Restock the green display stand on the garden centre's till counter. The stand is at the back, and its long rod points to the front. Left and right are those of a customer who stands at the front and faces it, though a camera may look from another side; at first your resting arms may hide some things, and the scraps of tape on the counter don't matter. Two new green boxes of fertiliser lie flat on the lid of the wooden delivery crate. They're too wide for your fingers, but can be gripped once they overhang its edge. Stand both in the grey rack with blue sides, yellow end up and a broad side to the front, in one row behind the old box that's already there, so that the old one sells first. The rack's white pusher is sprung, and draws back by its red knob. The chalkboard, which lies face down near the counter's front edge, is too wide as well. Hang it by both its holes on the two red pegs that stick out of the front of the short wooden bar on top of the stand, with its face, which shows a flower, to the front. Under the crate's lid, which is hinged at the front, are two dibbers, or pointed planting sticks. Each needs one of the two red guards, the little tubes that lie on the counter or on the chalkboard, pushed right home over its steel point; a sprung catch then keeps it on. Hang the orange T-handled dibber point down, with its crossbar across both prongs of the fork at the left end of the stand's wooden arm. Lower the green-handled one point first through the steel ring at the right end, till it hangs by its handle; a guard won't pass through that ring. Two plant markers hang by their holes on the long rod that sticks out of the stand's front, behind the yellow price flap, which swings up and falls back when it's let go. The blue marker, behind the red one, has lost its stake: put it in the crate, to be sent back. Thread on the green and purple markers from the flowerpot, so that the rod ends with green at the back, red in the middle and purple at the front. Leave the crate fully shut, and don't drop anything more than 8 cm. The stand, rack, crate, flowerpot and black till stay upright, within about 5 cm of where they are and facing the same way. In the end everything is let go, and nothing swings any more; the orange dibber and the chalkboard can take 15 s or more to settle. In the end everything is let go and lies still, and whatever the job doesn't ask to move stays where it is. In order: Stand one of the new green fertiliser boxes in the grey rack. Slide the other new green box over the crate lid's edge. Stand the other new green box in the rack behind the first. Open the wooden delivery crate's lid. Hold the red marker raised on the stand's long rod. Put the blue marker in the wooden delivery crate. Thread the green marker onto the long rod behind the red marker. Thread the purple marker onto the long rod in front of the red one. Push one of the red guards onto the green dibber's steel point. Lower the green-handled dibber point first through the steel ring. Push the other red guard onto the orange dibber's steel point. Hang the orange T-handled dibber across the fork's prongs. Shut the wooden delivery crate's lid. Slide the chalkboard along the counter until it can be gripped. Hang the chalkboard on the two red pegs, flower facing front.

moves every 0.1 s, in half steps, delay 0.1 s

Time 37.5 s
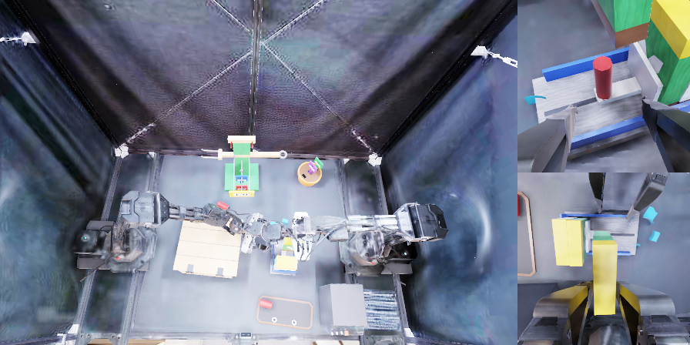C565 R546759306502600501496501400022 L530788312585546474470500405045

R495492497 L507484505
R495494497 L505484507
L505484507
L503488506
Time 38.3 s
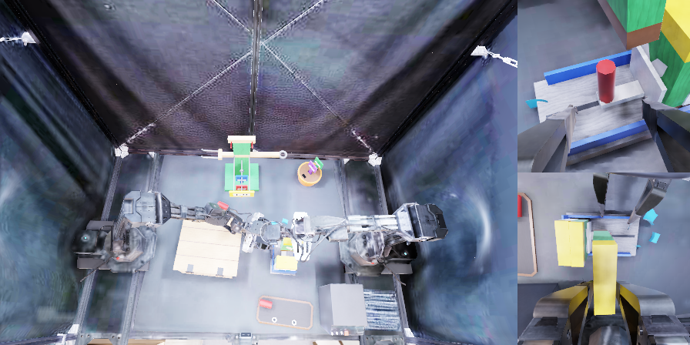C565 R546758306501600501497501400022 L531788312585545473470499404045

L500490500
L500492500
L500494500
hold
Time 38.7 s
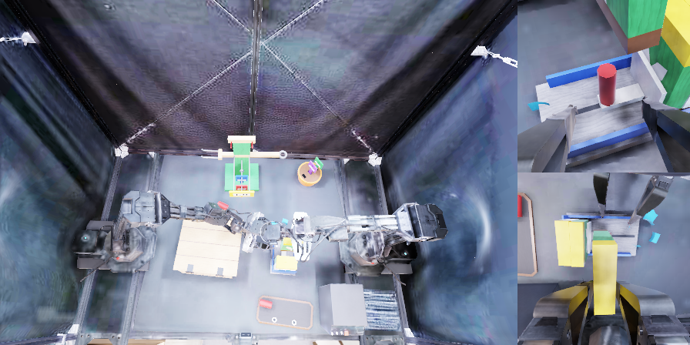C565 R546758306501600500497501400022 L531787312586545474471500404045

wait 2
L519512493
L538522488
L548538482
L544550474
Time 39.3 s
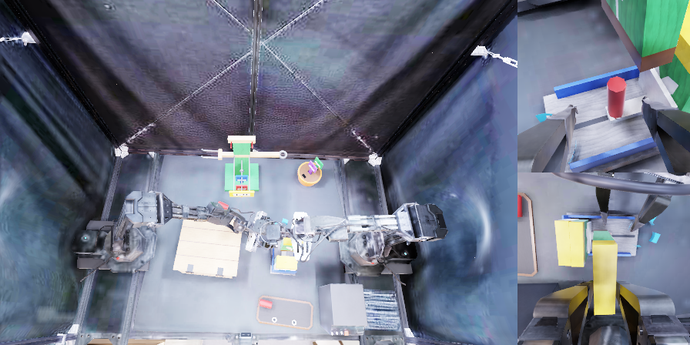C565 R546758306501600500497501400022 L536786313587543475472500404045

L540546473501502504490
L535544476501502504490
L521536482501502504478
L510528486501502504483
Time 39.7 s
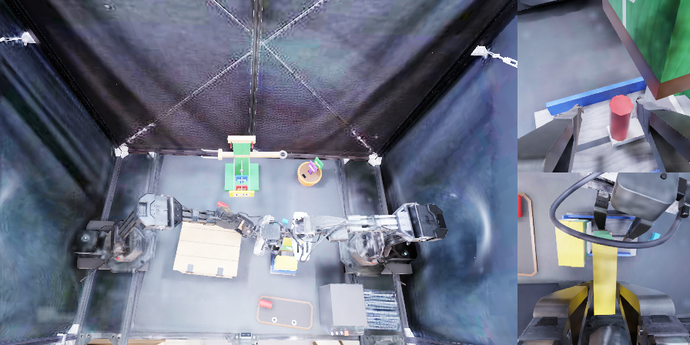C565 R546758306501600500497501400022 L542790311586543475472500404033

L503522504501502504490
L502522526
L500520538
L500522551
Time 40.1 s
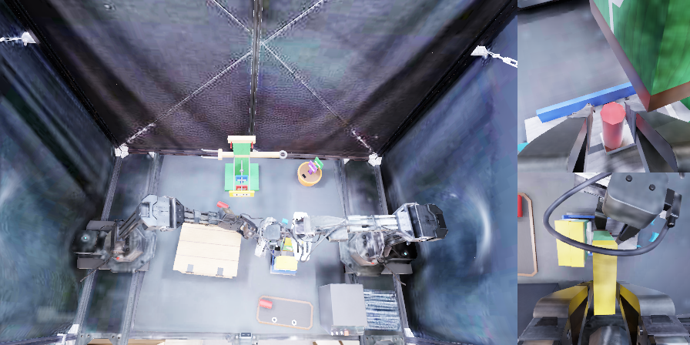C565 R546758306501600500497501400022 L543791309586544472469501405020

L500520561
L500518563
R500510498501500504490 L500520563
R499516496501502508490 L500522563
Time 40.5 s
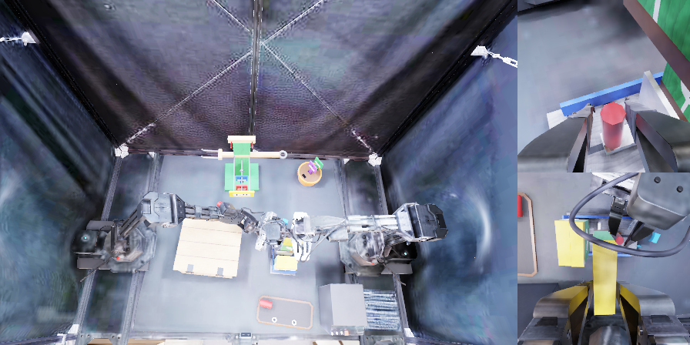C565 R545758306500600500497500400022 L544791316585544472468501405020

R499522494502502512490 L500520549
R501522496504502512490 L498522537
R501524496504502512490 L498520525
R501524496504504512490 L498520523
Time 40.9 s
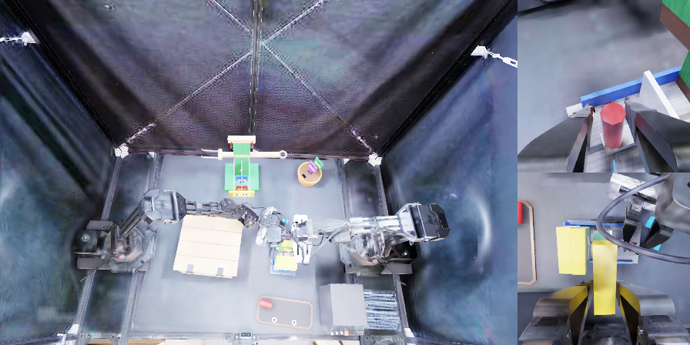C565 R544761305494600502497501400022 L544791319585544472468501405020

R501524496504504512490 L498520525
R501526496504504512490 L498520525
R502532498501502508490 L497518521
R502536502501502506490 L498512514
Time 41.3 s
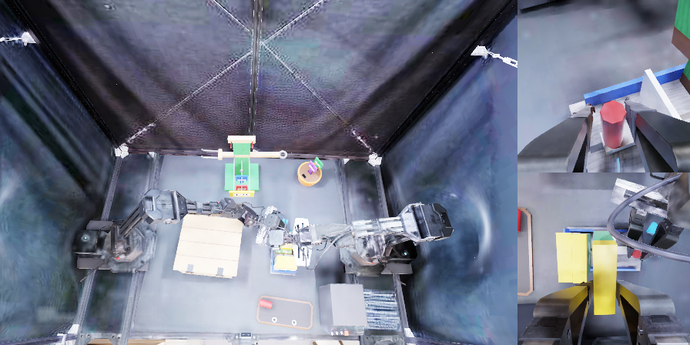C565 R544765304488599504496503400022 L544792320585544472469500405020

R505544505 L497508509
R506552509 L499506504
R508558511 L498504502
R508562513
